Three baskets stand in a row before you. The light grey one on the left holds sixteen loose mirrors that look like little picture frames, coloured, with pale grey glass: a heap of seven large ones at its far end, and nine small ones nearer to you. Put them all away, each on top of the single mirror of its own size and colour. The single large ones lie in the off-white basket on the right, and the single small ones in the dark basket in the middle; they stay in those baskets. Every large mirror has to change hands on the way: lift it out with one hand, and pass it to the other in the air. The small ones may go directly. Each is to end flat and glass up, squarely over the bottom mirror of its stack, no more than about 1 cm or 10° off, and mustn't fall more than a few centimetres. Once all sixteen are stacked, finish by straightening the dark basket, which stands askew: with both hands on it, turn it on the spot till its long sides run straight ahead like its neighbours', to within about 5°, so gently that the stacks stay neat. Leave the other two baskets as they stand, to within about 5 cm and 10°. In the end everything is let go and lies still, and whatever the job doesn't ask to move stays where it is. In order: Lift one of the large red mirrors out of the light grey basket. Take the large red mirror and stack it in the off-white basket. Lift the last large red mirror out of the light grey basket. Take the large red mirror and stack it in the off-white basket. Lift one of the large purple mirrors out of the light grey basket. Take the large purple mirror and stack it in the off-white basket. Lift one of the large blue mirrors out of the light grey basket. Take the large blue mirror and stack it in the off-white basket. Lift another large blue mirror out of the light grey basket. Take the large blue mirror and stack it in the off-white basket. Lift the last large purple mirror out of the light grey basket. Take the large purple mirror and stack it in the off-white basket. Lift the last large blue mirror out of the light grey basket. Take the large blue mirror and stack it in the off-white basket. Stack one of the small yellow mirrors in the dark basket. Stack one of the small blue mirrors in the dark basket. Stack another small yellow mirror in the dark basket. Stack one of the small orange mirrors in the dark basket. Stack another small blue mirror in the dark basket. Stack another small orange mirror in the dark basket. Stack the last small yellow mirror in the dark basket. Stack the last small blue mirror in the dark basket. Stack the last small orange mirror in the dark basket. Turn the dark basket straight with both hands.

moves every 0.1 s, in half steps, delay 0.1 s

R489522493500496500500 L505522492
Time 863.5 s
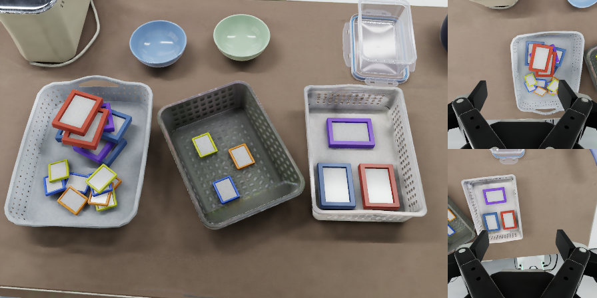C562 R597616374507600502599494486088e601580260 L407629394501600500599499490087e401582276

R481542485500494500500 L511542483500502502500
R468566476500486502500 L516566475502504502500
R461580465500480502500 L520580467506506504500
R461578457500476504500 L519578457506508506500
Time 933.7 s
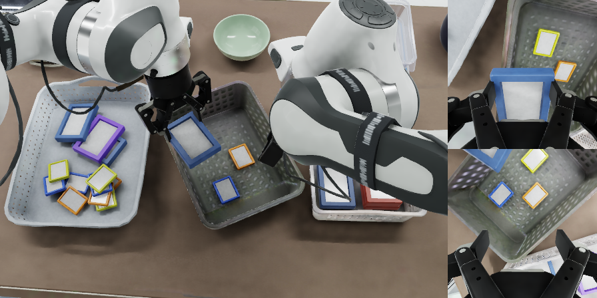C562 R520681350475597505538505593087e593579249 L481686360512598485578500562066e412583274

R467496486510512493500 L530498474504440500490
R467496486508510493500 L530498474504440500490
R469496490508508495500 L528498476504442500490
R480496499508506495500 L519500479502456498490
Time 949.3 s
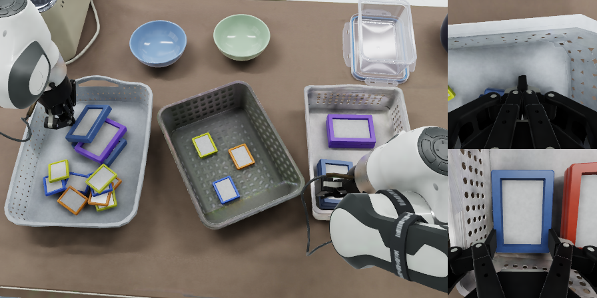C562 R559713338486596524599515497066e595578238 L413715383499600500515500599000e404585284

L500494498
L500494498
L500496498
L500498496
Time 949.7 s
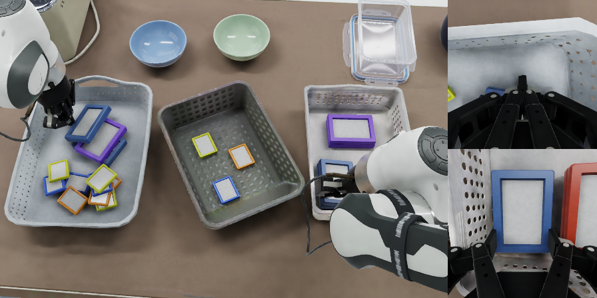C562 R559713338486596524599515497066e595578238 L413715383500600500515500599000e403584283

hold
hold
hold
hold
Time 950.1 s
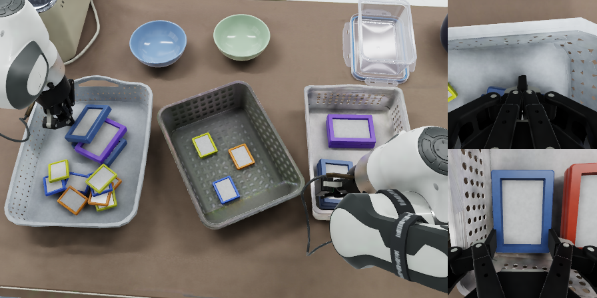C562 R559713338486596524599515497066e595578238 L413714382500600500515500599000e403584283

hold
R498500502500500502514
R498500502500500502511
R498500502500500502511
R498500502500500500505
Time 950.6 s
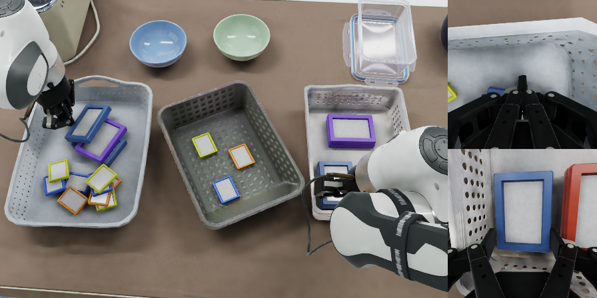C562 R559712338485596524599516498078e595578238 L413714382500600500515500599000e403584283

hold
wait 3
R498494500 L500474502
R498488500498496498500 L500450502
R500478500498494498500 L500440500502516500500
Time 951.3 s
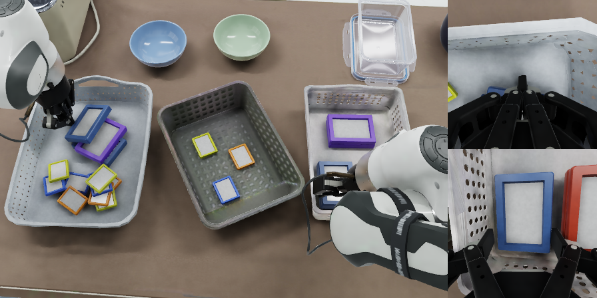C562 R558712338485596524599516498077e595578237 L413713382500600501515499599000e403584282

R502468500498492496500 L500438500502532500500
R506458500498490494500 L500444498504544500500
R510454501496488494500 L498452498504550500500
R514448503495488492500 L498460496504552500500
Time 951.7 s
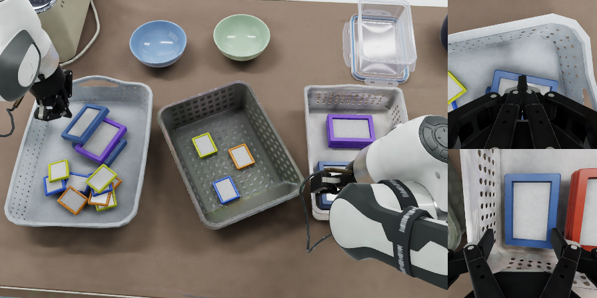C562 R556708337484597520599516501077e596578234 L413705383501600504532496595000e402582277

R516444505495486490500 L498462494502552500500
R518444505495486490500 L497464492502552500540
R520442505495486488500 L497462490502552498540
R523444506495486488500 L497462490502550496540
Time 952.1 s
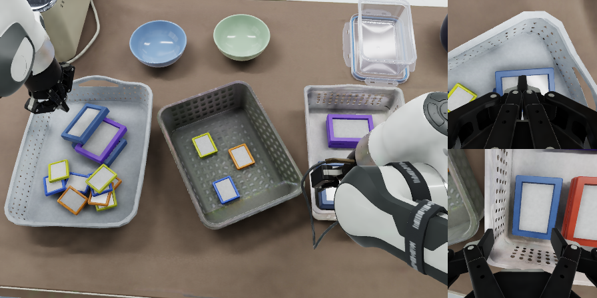C562 R555699337485598516599514508077e597579229 L413700384502600506556494583012e401581273

R523444506495486488500 L497460490502550496540
R523444508495484488500 L501460488502550494540
R525444508495484488500 L507460485501550492540
R525446508497486488500 L513464479501550490532
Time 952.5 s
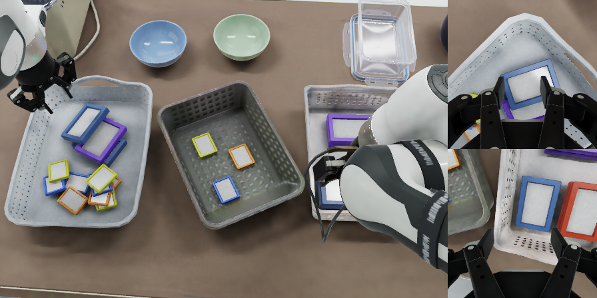C562 R555690337486598511598512515077e598579226 L412694384503600508575492565060e400581270

R525446508497486488500 L514468475501550490521
R525446508497486486500 L520478469501552490509
R525446508495486486500 L522488464501552490500
R527448514495486486500 L526502464499552488500
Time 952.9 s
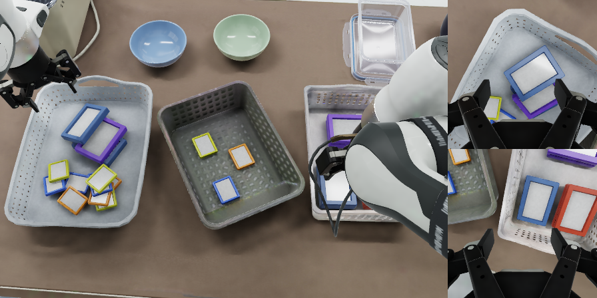C562 R555682336488599507597510522077e598579224 L414691381508599508590490543080e399580266

R532450522497486486500 L524512468499550488500
R541466535497486486500 L522520474499550488500
R547480547497486486500 L521524480499550490500
R550498557495486486500 L521528486501550490500
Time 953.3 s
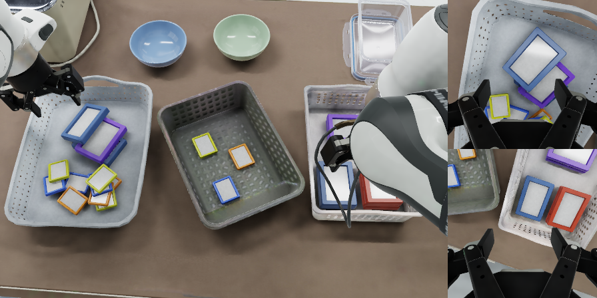C562 R558674338492600505595507529077e598579225 L416694377513599505597487518080e399580265

R551514565493486486500 L519530491501550490500
R549524569491486487500 L520534497499550488500
R547530573491486487500 L518538503499550488500
R545530571493488486500 L517540507499550490500
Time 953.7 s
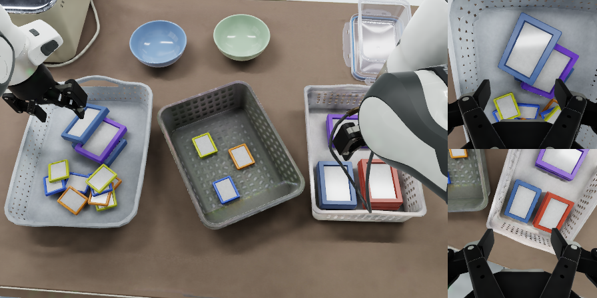C562 R563673344495600503593503536077e598578230 L418697374517599502598483492080e399580266

R543526567493492488500 L517542509497548490500
R536522554495494490500 L515534511497536492500
R531518544495496492500 L515532513497524492500
R527516536497498492500 L515528517498514494500
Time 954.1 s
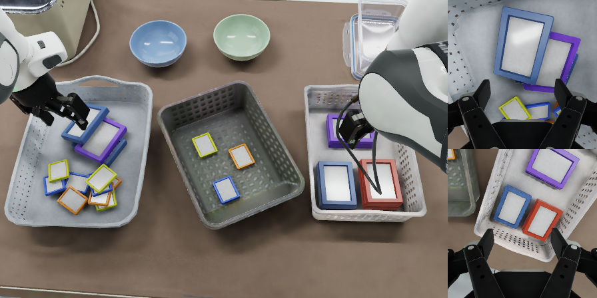C562 R566675350497600501592502539077e597578237 L419702373519598498594481473080e399580269

R526514530497500492500 L515526519498510494500
R526516528499500492500 L514526521498508494500
R526516528499500492500 L514528521500506494500
R526518528499500492500 L514528523500506496500
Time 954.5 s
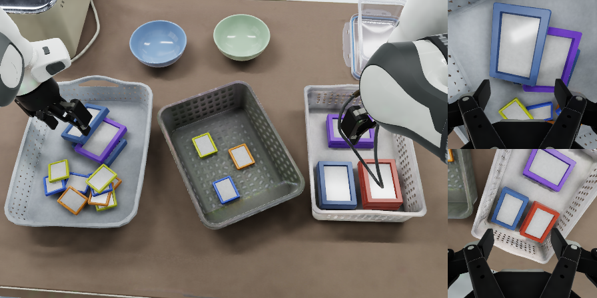C562 R567675351497600501592502540077e597578239 L420705372520598495593480469080e400581271

R526518530500500494500 L514528525500506496500
R524518528498500494500 L512524525
R524518526498500494500 L512518525
R522518525500500494500 L510512525
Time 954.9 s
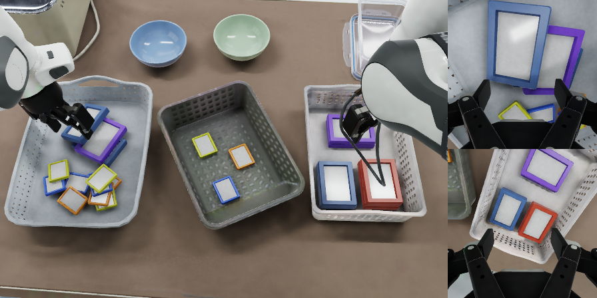C562 R568675352497600501592502539077e597578240 L420707371519598494592480467080e401581272

R520518523500498494500 L510510525
R520518523500498494500 L510508525
R520518523500498494500 L510508525
R516516521 L508508524
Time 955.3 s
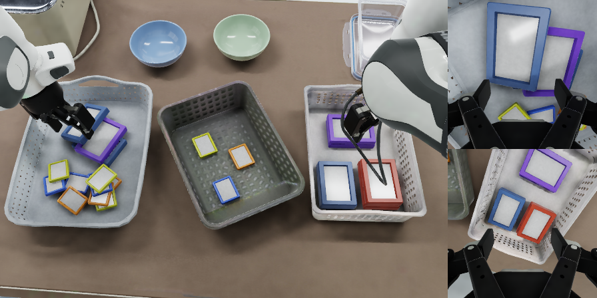C562 R569675353499600500592501540077e597578241 L421707372521598495592479466080e401581274

R509512517 L505508518
R503506512 L503506510
R498502506 L500502504
hold
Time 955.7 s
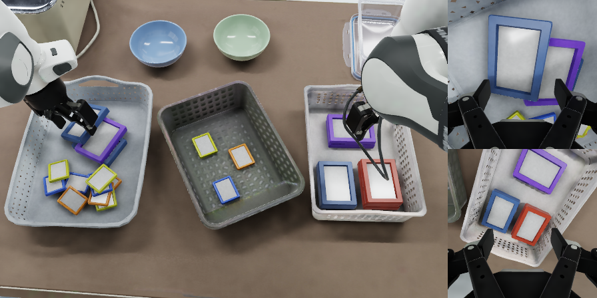C562 R571677355500600499592500540077e597578244 L422709375521598494592478466080e402582276

R498496498 L500496496
R498496496 L500494494
R500496494 L500496494
R502496494 L500496494
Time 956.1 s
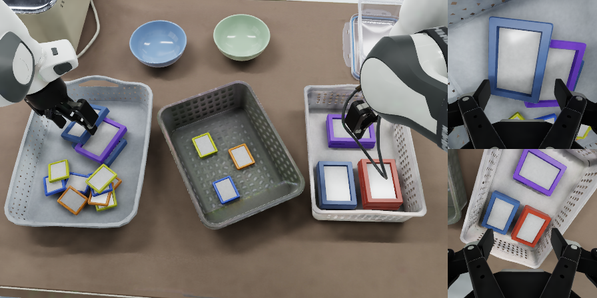C562 R570677356500600500592500540077e597578244 L422709375521598494592478466080e402582277

R502496496 L500496494
R502496496 L500496494
R502496496 L500496494
R502496496 L500496494
R502498496 L500496494
R502500494 L500496494
R502502494 L500496494
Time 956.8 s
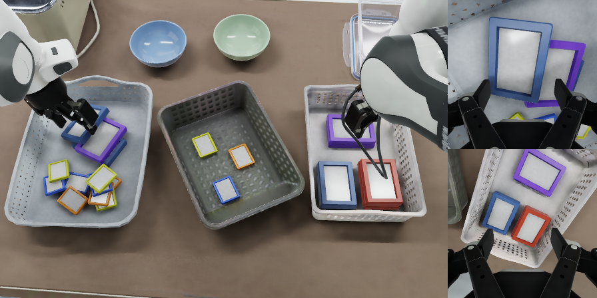C562 R570676356500600501591500540077e597578244 L422709375521598495592478466080e402582276

R504504494 L500498494
R504504494 L500500496
R502504494
R502502496
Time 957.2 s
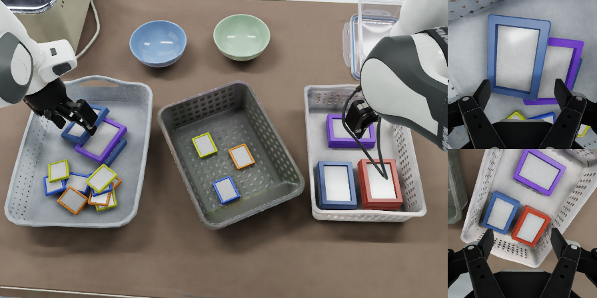C562 R570677355500600500592500540077e597578243 L422708374521598495592478466080e402582276

hold
hold
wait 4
L496502506496508500500
L495504512492518501500
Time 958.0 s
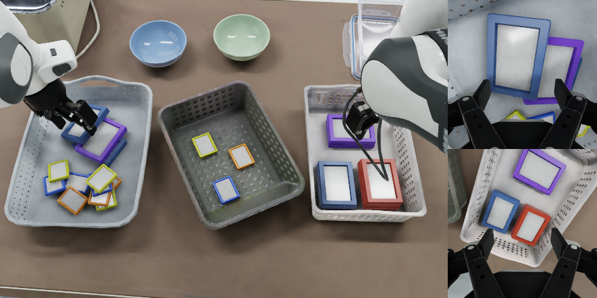C562 R570677355500600500592500540077e597578243 L422709374521598495591478466080e402582276

L491506517486524503500
L490508523482528505500
L490520525484522505500
L490530523488516507500
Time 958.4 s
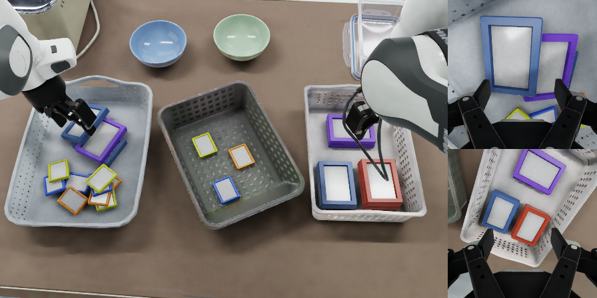C562 R570677355500600500592500540077e597578243 L422707375522597489587475457080e402583278

L487536515490510507500
L489532509492506507500
L490528507494504506500
L493524509496504506500
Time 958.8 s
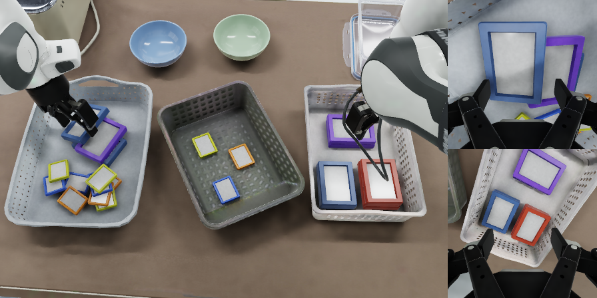C562 R570677355500600500592500540077e597578243 L422711375521597486586475456080e403584282

L493526509496504506500
L493524511496504506500
L493522511498504506500
L495518512498504506500
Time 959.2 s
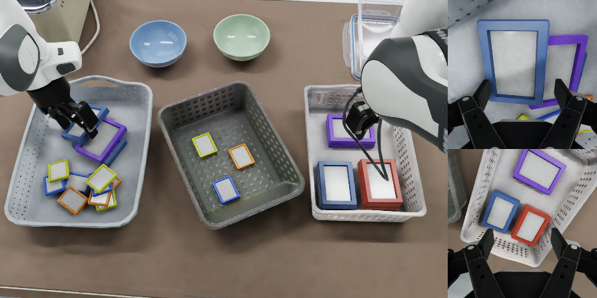C562 R570677355500600500592500540077e597578243 L422712375521597485586475456080e403584283

L495516512498504506500
L495516512498504504500
L495516512498504504500
L495514512498504504500
L495510510
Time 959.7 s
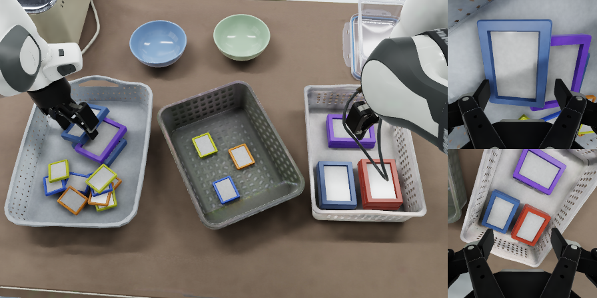C562 R570677355500600500592500540077e597578243 L422713375520597485586475455080e404585284

L497506508
L496502504
L496498500
L496496496
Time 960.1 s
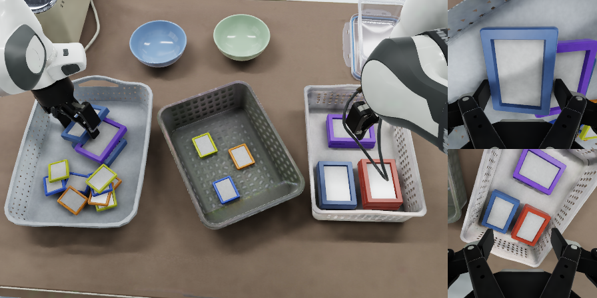C562 R570677355500600500592500540077e597578243 L422715377518597484585476454080e404586286

L496494496
L498494494
L500494494
L502494494
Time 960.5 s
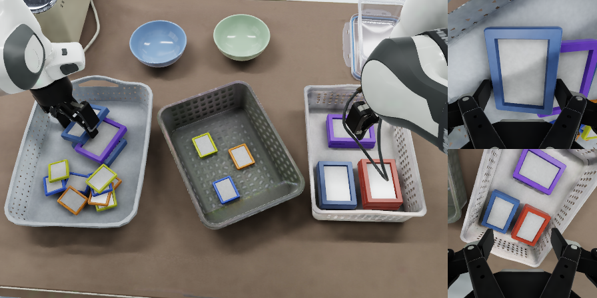C562 R570677355500600500592500540077e597578243 L421715377518597484586476454080e404586286

L502494494
L502494494
L502494494
L502494494
L502494494500500500469
L502496494500500500469
L500498494500498500470
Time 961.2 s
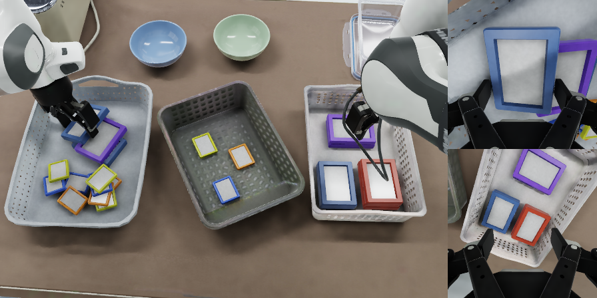C562 R570677355500600500592500540077e597578243 L421714377518597485585476454067e404585286

L500500494500498500483
L500502494498498500483
L500502496500498500483
R482502497498508498500 L500486500
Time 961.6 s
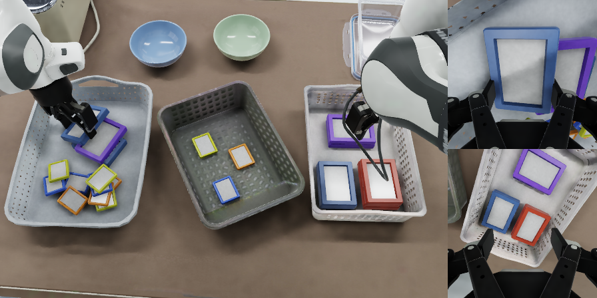C562 R570677355500600500592500540077e597578243 L421714376519597484585476454067e404585285

R466504496496514498500 L500474500
R456504495494526498500 L500452500500502502490
R454504495492536497500 L500436500500506502490
R456502499488544499500 L504424502502514504490
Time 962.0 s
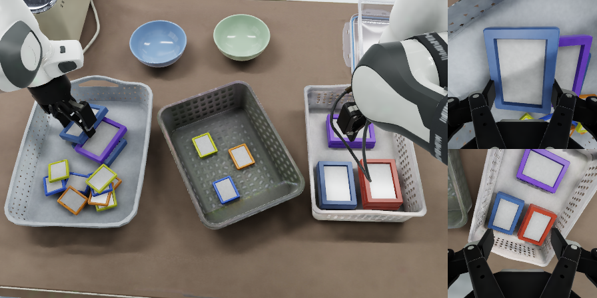C562 R566677353501600500596499529077e596578243 L421710375518597484585477453067e403584282

R456500501486546499500 L510418503504522506490
R456500505486548501500 L522420502505528508490
R454500505484548501500 L534424500507530508490
R452500503484548503500 L548434497507532508490
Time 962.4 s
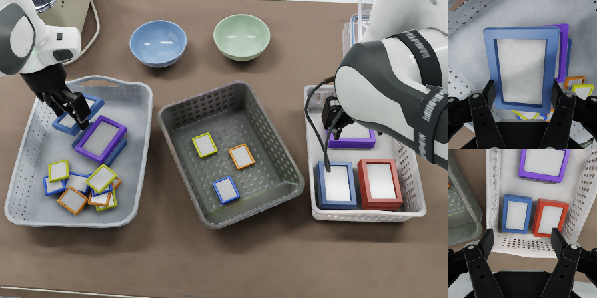C562 R561678352502600496600498504077e596578246 L422698374512598484580481444067e402582276

R450500502484548505500 L556444492506534506490
R448500500484550507500 L565456487506536506490
R448500498484550507500 L569466487506536506490
R446498498484550507500 L573478485506538506490
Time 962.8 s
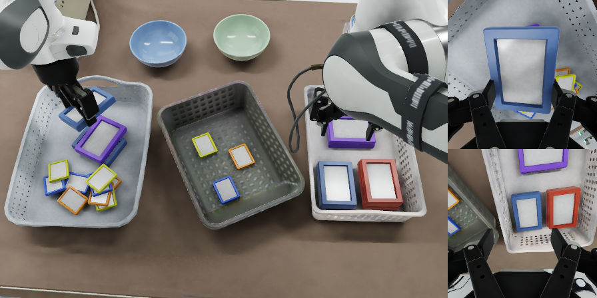C562 R555678352499600491598499478077e595579250 L431690372506599486572486432067e403581271

R446498498484548507500 L575486483506538506490
R446498498485548509511 L575492481506538504490
R446498498485548509511 L575496481506538504490
R446498498485548509510 L575498479506538504490
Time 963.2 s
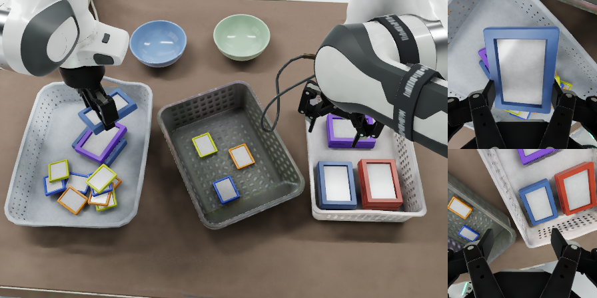C562 R549679351494599487589499454087e595579253 L442688368500599489560491421067e404580269

R446498498485548511500 L575498481508538503490
R444498498487548511500 L577498480508538501490
R444498498487550511500 L577498480510538501490
R442498500489550513500 L577500482512538499490
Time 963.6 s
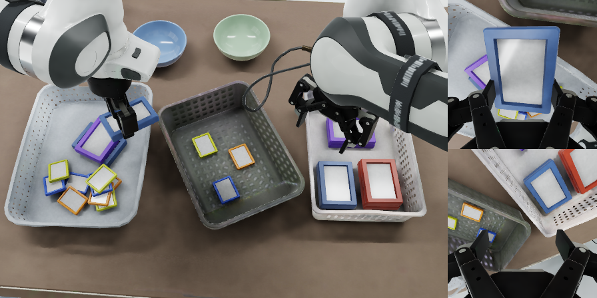C562 R543679349487598484574499432087e594579254 L452688364495600491547495412067e406580267

R442500502491550513500 L577500484512538499490
R444502502493548513500 L579500482512540499490
R446506500493548513500 L579500482512540499490
R448508496493550513500 L581500482512538499490
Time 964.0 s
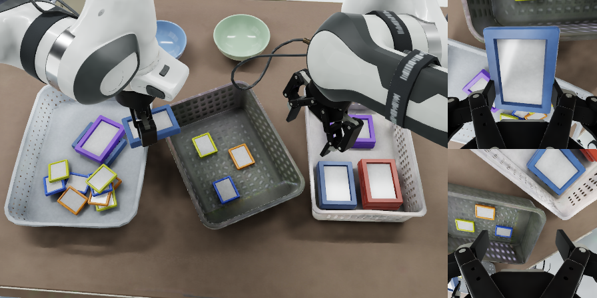C562 R536678350478596485554499416087e594579254 L463687361492600497532500405067e407580266

R449508494495550512500 L581500482510538499490
R451506491497550512500 L581500484510538497490
R453504489497550512500 L581500484510538497490
R455500485499550512500 L583500486510540497490
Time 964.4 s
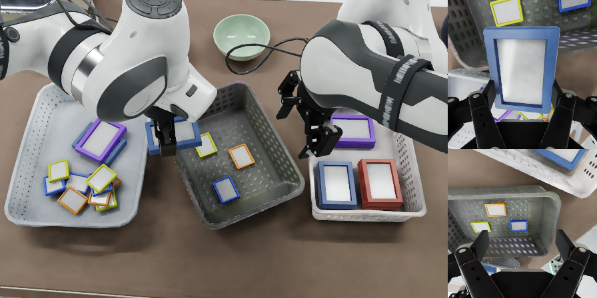C562 R528680351470595489531499405087e594579253 L474687356491600503516505401067e409580265

R459496483499550512500 L583502486510540497490
R463494483501548512500 L583504488510538497490
R469492482501542510500 L578504490508534497490
R475492482503536508500 L568506495508530497490
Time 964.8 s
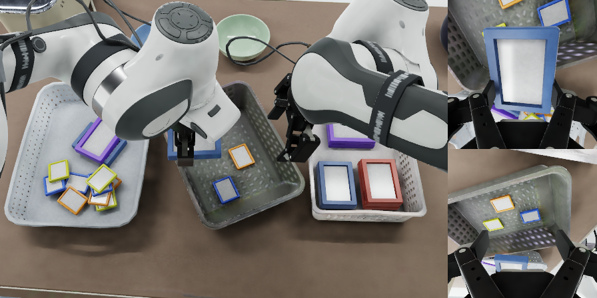C562 R522680351463593496507498400087e593579251 L484686352492599510501510400067e410580264

R475492484503526508500 L558508500504522496490
R475492484502518506500 L552510502502516496490
R475492484502512506500 L545510507500512496490
R475494486502510504500 L545512509500510496490
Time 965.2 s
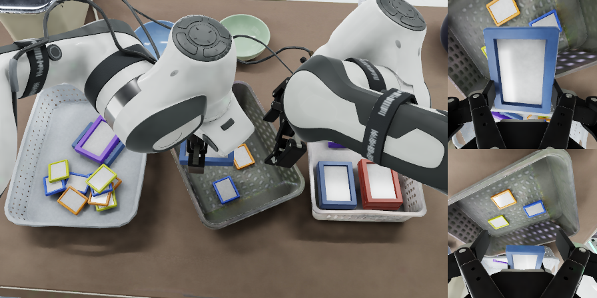C562 R518680350462592501496499400087e593579248 L488685350492599512495512401067e410580263

R475494488502508504500 L545512509500508496490
R477494488502508504500 L547512511500508496490
R477494488500506504500 L549512511500508498490
R481494489500506504500 L545512513500506498490
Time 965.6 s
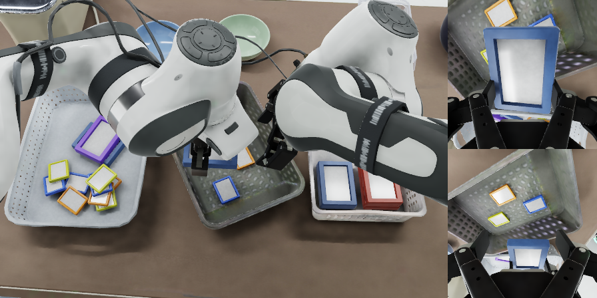C562 R515680349461592502492499400087e592579248 L490685349493599513493512401067e411580263

R485494491 L541512513
R489494493 L537512513
R491496493 L533512514
R493496492 L533512514
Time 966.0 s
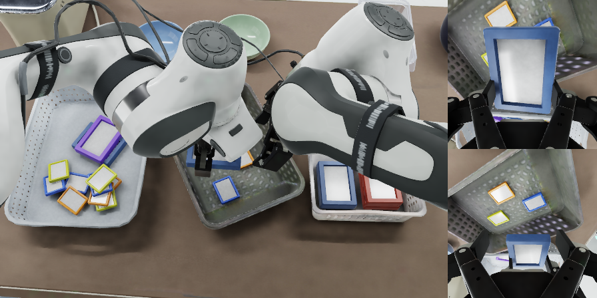C562 R514680349461592503491499400087e592579248 L492685349493599513492513401067e412581264

R495496492 L529512512
R500496494 L521510511
R504496496 L511506507
R506496498 L502500506
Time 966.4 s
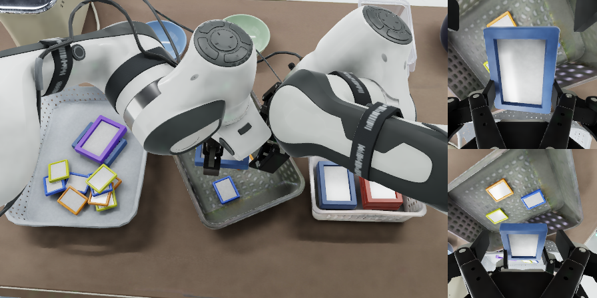C562 R513680348460592503490499401087e592579247 L496687351494599512490512401067e414581267

R504496500 L496496502
L494494498
L494494496
L494496496
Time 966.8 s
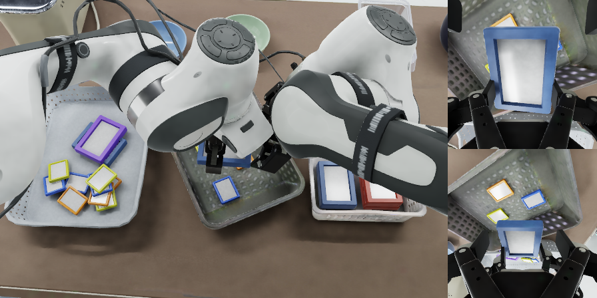C562 R513679348460592504490499401087e592579246 L496687351494599512491512401067e414582268

L494496496
L494496496
L494496496
L494496494
L494496494
L494498494
L494500494
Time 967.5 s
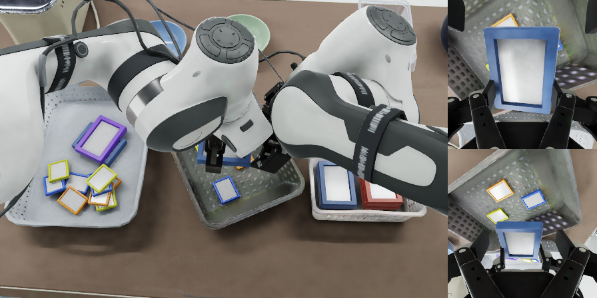C562 R513679348460592504490499401087e592579246 L496686351494599513491512401066e414581267

L496502496
L498502498
hold
hold
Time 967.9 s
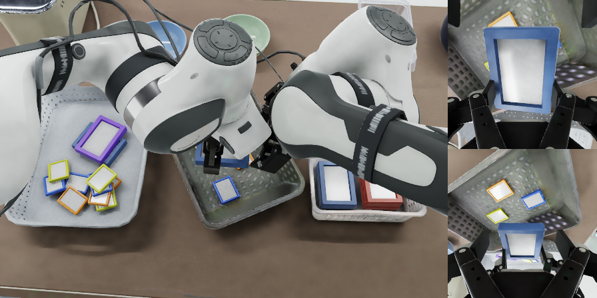C562 R513679348460592504490500400087e592579247 L495686351494599513491512401066e413581267

hold
R490510503498498498500
R484518505498498496500
R478524506496496494500
R478522508498496494500
R479522514498498494500
